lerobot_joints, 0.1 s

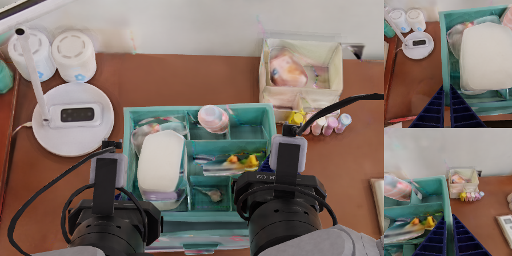R joints -109 -50 96 -129 -41 89 32, 465 -106 279, 83 -12 -55, -14 -99 -1, 12. L joints -62 57 -47 -135 40 95 15, 431 121 259, 69 -7 -72, -11 -99 -1, 10. Camera 190 40 1008, 42 -3 -91, -8 -100 0
{"right_j1.pos": -108.8, "right_j2.pos": -50.5, "right_j3.pos": 96.5, "right_j4.pos": -128.6, "right_j5.pos": -41.1, "right_j6.pos": 89.1, "right_j7.pos": 32.3, "right_grip.pos": 12, "left_j1.pos": -62.1, "left_j2.pos": 56.9, "left_j3.pos": -47.2, "left_j4.pos": -134.7, "left_j5.pos": 39.6, "left_j6.pos": 94.7, "left_j7.pos": 15.0, "left_grip.pos": 10}

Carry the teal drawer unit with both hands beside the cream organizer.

{"right_j1.pos": -108.2, "right_j2.pos": -50.4, "right_j3.pos": 97.1, "right_j4.pos": -121.8, "right_j5.pos": -39.7, "right_j6.pos": 83.2, "right_j7.pos": 28.0, "right_grip.pos": 0, "left_j1.pos": -64.6, "left_j2.pos": 56.8, "left_j3.pos": -48.9, "left_j4.pos": -127.7, "left_j5.pos": 39.9, "left_j6.pos": 90.2, "left_j7.pos": 17.0, "left_grip.pos": 0}
